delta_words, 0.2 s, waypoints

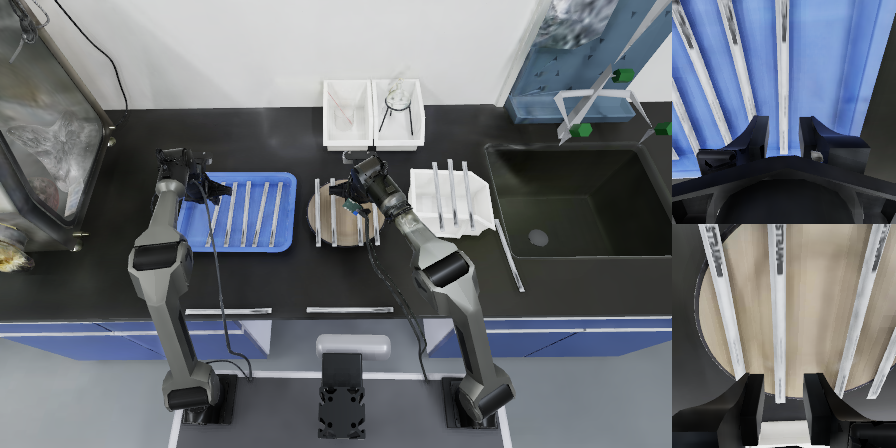R 50 849 559, -4 94 35, -100 -4 -1, 28. L -363 881 576, -1 98 18, -100 -2 7, 26. Camera 970, -1 87 49, 100 1 0

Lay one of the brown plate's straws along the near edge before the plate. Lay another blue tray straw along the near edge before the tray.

R down 21 tipnear 1 tipright 1 L left 1 down 24 away 1 tipnear 2 open 1
